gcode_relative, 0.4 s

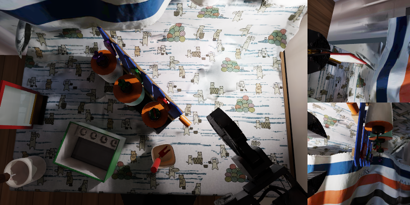R 199 -117 227, 81 58 -11, 4 15 99, 64. L 17 449 216, 87 23 -43, 26 -97 1, 5. Camera 157 24 691, 15 2 -99, 2 -100 -1

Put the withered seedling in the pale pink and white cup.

T1 G91 G1 X0.0 Y0.0 Z0.0 A0.0 B0.0 C0.0 S63.5
T2 G91 G1 X3.4 Y2.5 Z-12.6 A-0.9 B2.0 C-0.4 S0.0
